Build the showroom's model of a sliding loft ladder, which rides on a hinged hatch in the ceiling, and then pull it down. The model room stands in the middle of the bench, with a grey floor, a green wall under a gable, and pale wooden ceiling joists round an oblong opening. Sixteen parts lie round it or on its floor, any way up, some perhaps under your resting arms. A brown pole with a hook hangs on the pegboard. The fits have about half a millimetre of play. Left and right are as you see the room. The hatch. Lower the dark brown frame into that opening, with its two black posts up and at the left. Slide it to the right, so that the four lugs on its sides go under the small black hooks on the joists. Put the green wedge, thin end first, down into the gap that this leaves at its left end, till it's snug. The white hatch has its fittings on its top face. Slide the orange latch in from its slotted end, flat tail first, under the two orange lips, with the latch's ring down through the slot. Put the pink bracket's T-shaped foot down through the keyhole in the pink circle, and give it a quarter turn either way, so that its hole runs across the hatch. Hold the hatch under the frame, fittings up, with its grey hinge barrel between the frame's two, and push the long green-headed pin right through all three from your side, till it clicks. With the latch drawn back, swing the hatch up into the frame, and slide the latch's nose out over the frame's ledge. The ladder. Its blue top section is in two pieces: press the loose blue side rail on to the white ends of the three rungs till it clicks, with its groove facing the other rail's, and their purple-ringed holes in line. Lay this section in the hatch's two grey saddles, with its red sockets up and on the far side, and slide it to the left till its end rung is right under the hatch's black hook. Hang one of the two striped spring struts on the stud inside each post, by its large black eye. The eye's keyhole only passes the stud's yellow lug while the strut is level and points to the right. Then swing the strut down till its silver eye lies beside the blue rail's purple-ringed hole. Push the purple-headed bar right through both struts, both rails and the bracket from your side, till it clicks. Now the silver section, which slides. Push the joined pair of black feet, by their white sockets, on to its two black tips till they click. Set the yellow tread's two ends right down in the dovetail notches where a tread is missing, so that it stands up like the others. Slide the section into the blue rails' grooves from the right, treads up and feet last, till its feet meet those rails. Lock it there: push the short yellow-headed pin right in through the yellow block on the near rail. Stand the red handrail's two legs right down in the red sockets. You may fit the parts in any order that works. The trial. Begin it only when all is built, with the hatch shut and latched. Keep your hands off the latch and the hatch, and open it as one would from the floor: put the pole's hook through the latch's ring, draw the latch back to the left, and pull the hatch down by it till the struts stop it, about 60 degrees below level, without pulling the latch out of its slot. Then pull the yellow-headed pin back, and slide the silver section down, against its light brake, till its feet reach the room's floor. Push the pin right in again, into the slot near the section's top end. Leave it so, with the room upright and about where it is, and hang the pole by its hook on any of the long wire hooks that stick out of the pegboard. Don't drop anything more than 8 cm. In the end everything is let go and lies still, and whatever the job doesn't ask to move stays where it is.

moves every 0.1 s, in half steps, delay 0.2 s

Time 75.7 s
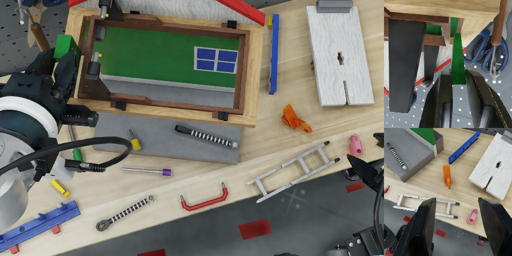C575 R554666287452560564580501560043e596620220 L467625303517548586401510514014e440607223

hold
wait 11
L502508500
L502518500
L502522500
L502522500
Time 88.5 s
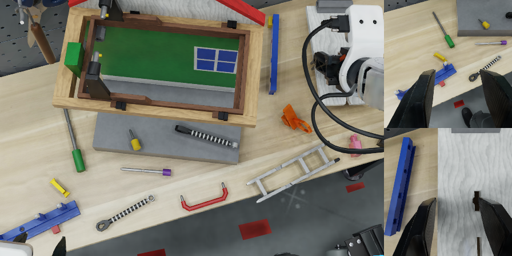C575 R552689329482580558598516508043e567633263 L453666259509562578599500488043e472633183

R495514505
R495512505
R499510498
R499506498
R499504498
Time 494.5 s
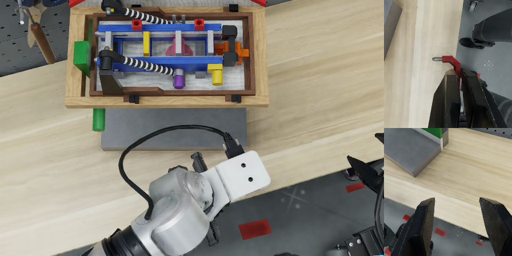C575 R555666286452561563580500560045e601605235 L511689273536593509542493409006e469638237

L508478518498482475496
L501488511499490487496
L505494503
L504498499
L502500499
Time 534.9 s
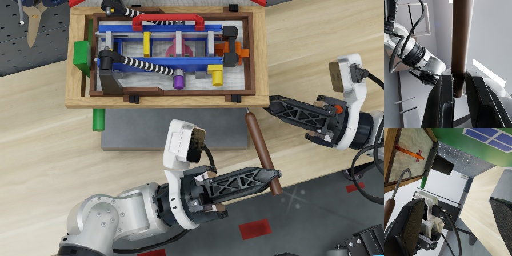C575 R521658300404486525497593538066e576634256 L524639273590460519462408488012e465640230

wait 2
L498498510
L493498521500498498490
L489502528
L488506530
L491508529
L491508527
L493508519
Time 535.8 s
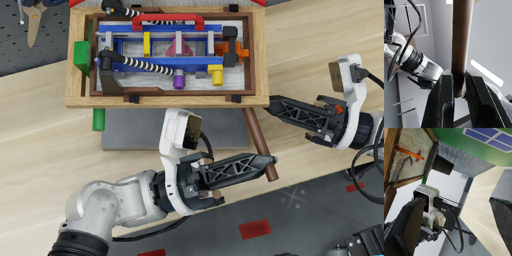C575 R521658300404486525497593538066e576634256 L522638278589458519460409487012e466639234

L494506517
L494506517
L494506517
L494506515
L494508509
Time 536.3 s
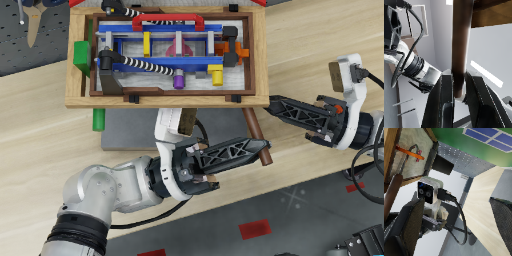C575 R521658300404486525497593538066e576634256 L521638281589458520460409487012e466637238

L490510506
L493508504
L495506503
L497504503
L497504503
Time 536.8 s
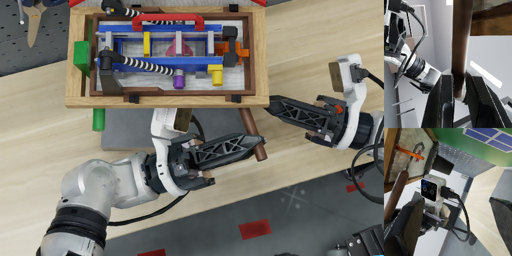C575 R521658300404486525497593538066e576634256 L520639283589458520460409488012e467636240

L497504503
L497504503
L497502503
hold
hold
hold
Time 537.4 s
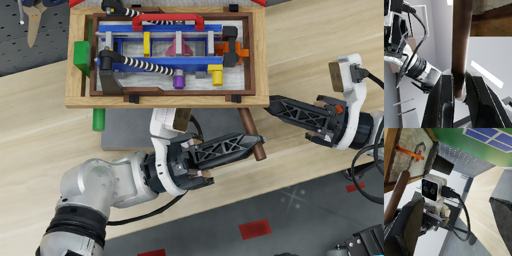C575 R521658300404486525497593538066e576634256 L519640283589459520461409487012e467636240

hold
L494500500
L487500501500500498490
L484498500
L484500500501500496490
L482500497
L484500498501498496490
L488500499
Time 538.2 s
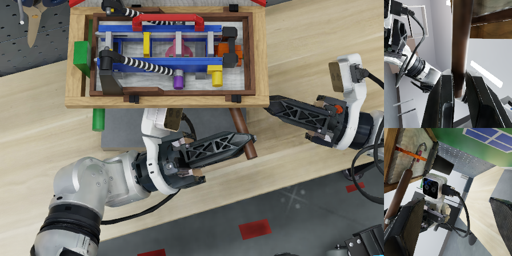C575 R521658300404486525497593538066e576634256 L516639283589458520460409487012e466635240

L492498500
L494500500
L496500501
L496500501
L496500501
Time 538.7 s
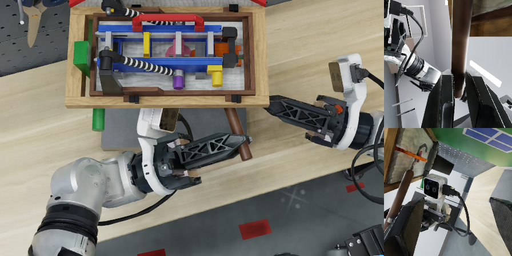C575 R521658300404486525497593538066e576634256 L516639283588457520459410487012e466635240

L496500501
L496500501
hold
hold
hold
hold
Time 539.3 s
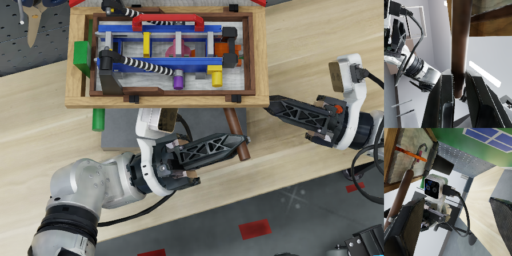C575 R521658300404486525497593538066e576634256 L515640283588457520459410486012e466635240

L506512501498496500490
L514526502497492497490
L514540502498494501490
L511550499499500506490
L509556496499502518490
L508558494499502527490
L504556493502502532490
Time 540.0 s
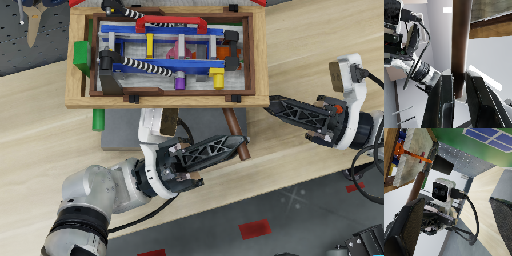C575 R521658300404486525497593538066e576634256 L516646284587458525461410484012e468636241

L499558496501502535490
L501540496500504525490
L499536496500504523490
L499534496500502523490
L499534496500502523490
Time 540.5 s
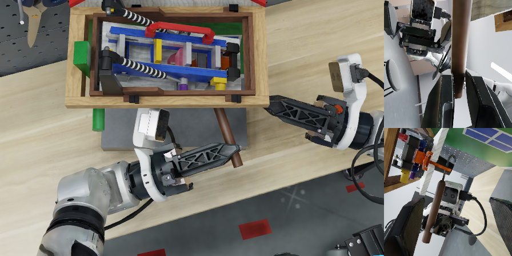C575 R521658300404486525497593538066e576634256 L514654284593472524477405481012e468635242

L503524497500504516490
L503520495501504513490
L501522496498504514490
L501524496498502514490
L499526496498502516490
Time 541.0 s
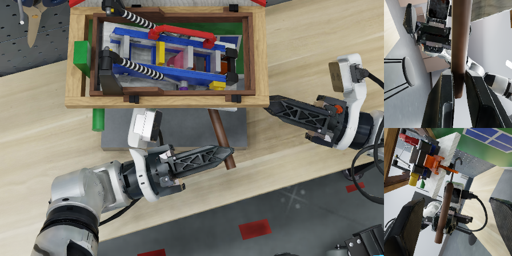C575 R521658300404486525497593538066e576634256 L513659284595483524488403479012e467635242

L499526496500502516490
L501522494498504514490
L505514495498504510490
L506510493499504506490
L508508494
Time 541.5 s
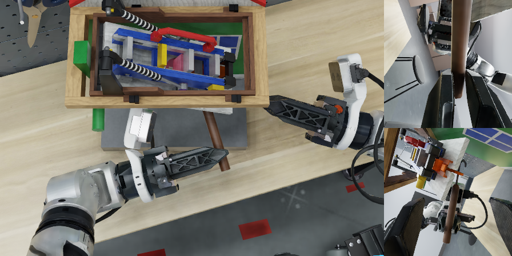C575 R521658300404486525497593538066e576634256 L511662284596490525496402478012e467634242

L508506494
L508506494
L507504496
L505504497
L504502499
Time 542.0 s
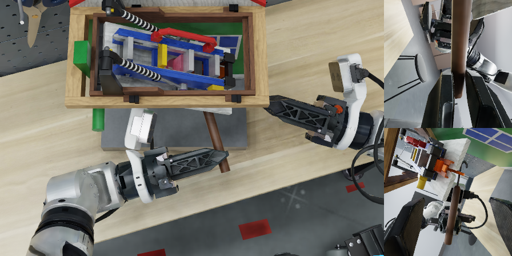C575 R521658300404486525497593538066e576634256 L512663284597491524497402478012e467634242

hold
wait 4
L494510500499496510490
L485520500501494521490
L479526501503494528490
L476528504505496528490
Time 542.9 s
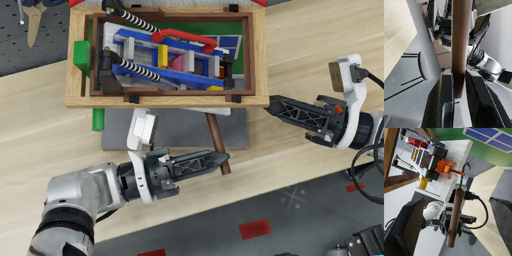C575 R521658300404486525497593538066e576634256 L511665283597496524502402479012e466634241

L474530506507496529490
L470536505507496531490
L466536504506496533490
L464536503506498533490
L463534501507498531490
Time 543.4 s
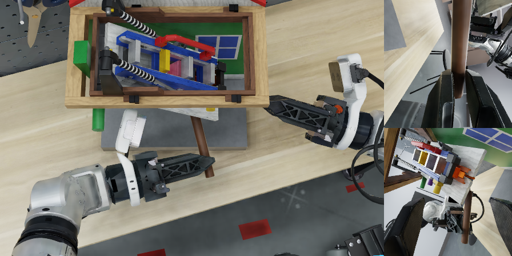C575 R521658300404486525497593538066e576634256 L506673284594519527526406476012e462634238

L463532501505498528490
L463526501504500517490
L465520499502500509490
L467518500
L480512499
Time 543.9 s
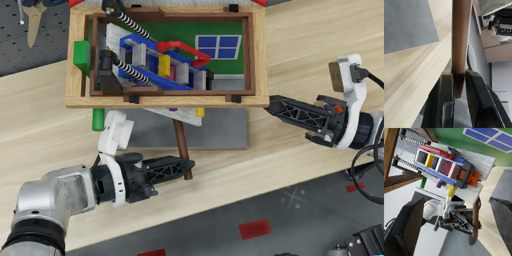C575 R521658300404486525497593538066e576634256 L498679284590534528541413473012e460633238

L484508500
L482508499
L480508499
L478510497
L478510497
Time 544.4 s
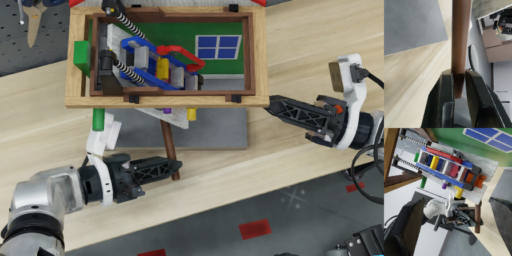C575 R521658300404486525497593538066e576634256 L495681284590534528541413473012e462632241

L482508497
L486506497
L491504496
L490504498
L492504498
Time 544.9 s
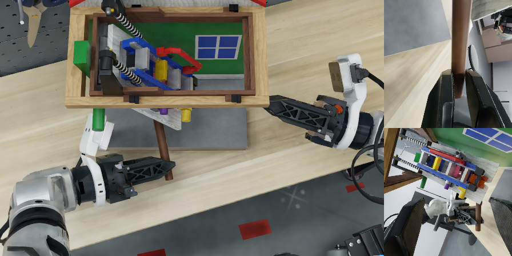C575 R521658300404486525497593538066e576634256 L493681284590533528541413473012e464632243

L490504498
L494504499
L494502499
L494502499
L496502499
L496502499
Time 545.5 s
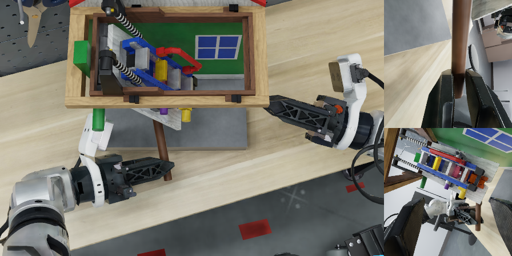C575 R521658300404486525497593538066e576634256 L492681284590534528541413473012e464632243

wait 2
L502500499
L509496498
L515492500
L518488501500498498490
L520486503
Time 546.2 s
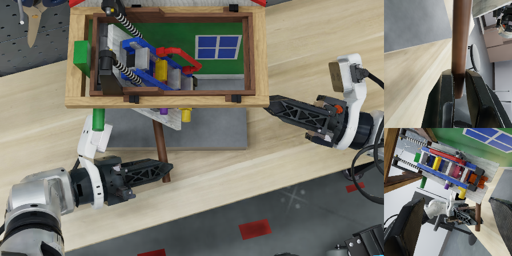C575 R521658300404486525497593538066e576634256 L492682284589535528543413474012e462632241

L524482504
L519482507503500495490
L516482508506502493490
L515484508506502493490
L513486507505502495490
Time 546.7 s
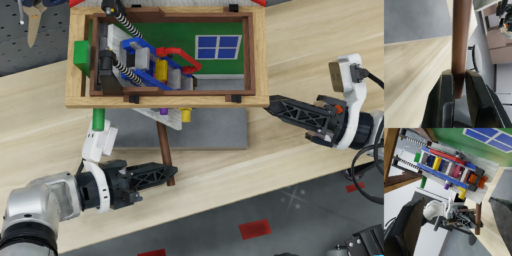C575 R521658300404486525497593538066e576634256 L494682283588537529545414476012e459632238

L513486507505502495490
L511486507505502495490
L509490506503500495490
L507492504
L505494503
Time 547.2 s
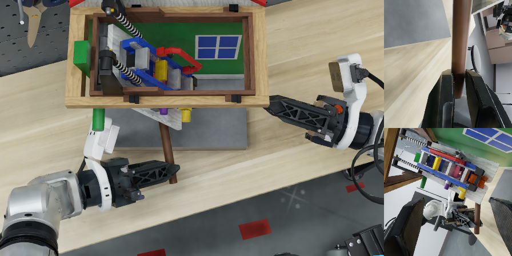C575 R521658300404486525497593538066e576634256 L495681283588536530544413475012e459632238

L504498501
hold
hold
hold
hold
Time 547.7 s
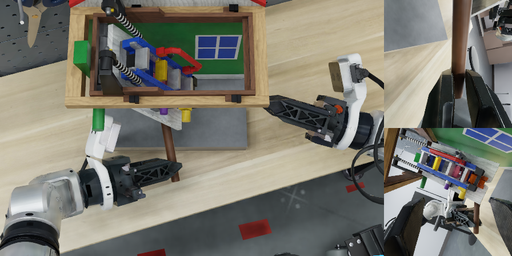C575 R521658300404486525497593538066e576634256 L495680284589534530542413474012e459633237

L502504490
L503506482500496502490
L503506478
L504502483
L503504486
L502504486
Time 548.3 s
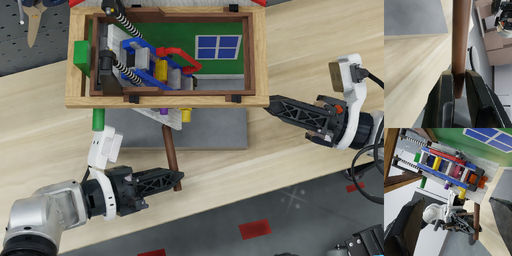C575 R521658300404486525497593538066e576634256 L496681280589535531543413475012e458634233

L499506487
L500506485
L499504489
L498502493
L497500497
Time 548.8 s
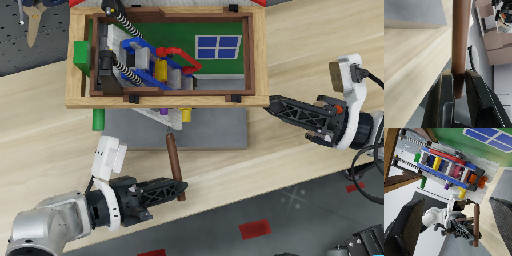C575 R521658300404486525497593538066e576634256 L497682277589535531543413475012e457634230

L496502499
L494502499
L496502499
L496502499
L496502499
hold
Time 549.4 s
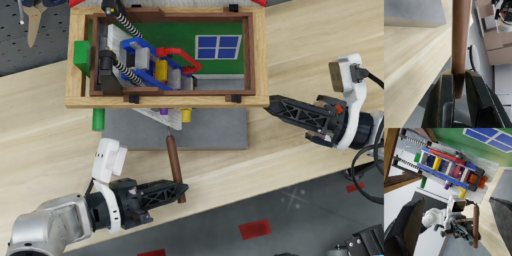C575 R521658300404486525497593538066e576634256 L497682277588535531543413475012e457635229

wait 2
L504506484
L507512471501500502490
L489502493515492508490
L467488523530484514490
L456478544537480516490
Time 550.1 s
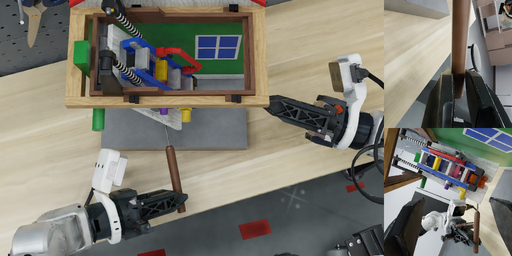C575 R521658300404486525497593538066e576634256 L497684273587537533545414475012e456635226

L455476548539478516490
L455472548539478516490
L452474543539478518490
L452470543538478520490
L452470542536476521490
